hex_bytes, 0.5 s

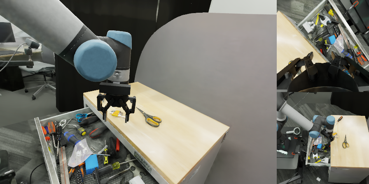R -56 310 429, -1 100 -7, -100 -1 -2, 68. Camera 390, 4 41 91, 100 -9 0

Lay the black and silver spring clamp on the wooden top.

B78807AF58127AE3C032B
